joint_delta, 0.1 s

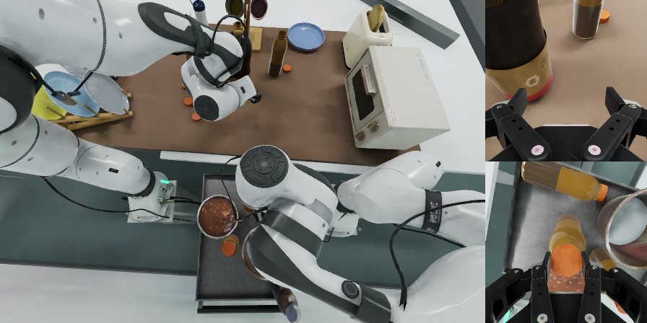R joints 35 -48 57 -150 45 111 132, -57 -37 118, -4 -1 -100, -93 -36 4, 42. L joints -16 -4 -35 -142 112 160 -132, 400 8 102, 74 -28 -61, -36 -93 0, 88. Camera -119 -9 702, 32 2 -95, 7 -100 0

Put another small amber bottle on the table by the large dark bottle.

R525460383591403368482459
